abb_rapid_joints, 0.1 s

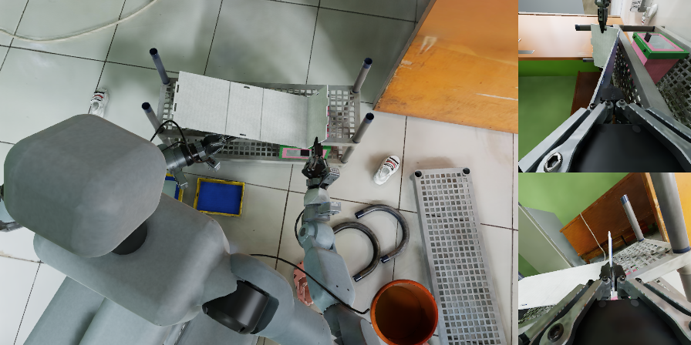R joints -64 42 -16 88 72 36 -12, 500 -187 305, 91 42 0, 38 -81 -45, 4. L joints 78 -56 3 -99 72 -1 -19, 419 31 301, 80 -60 -6, -5 3 -100, 0. Camera 1 -248 1521, 26 13 -96, 46 -89 0
T_ROB_R: MoveAbsJ [-63.5,41.5,-16.4,88.4,71.6,36.1,-11.6], vmax, fine, tool0;
T_ROB_R: g_MoveTo 4.0;
T_ROB_L: MoveAbsJ [78.3,-56.0,3.1,-99.2,72.1,-0.7,-19.5], vmax, fine, tool0;
T_ROB_L: g_MoveTo 0.0;

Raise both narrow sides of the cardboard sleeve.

T_ROB_R: MoveAbsJ [-65.5,42.4,-14.2,90.1,59.7,35.9,-4.8], vmax, fine, tool0;
T_ROB_R: g_MoveTo 0.0;
T_ROB_L: MoveAbsJ [77.8,-55.4,2.9,-102.0,71.4,-0.7,-15.7], vmax, fine, tool0;
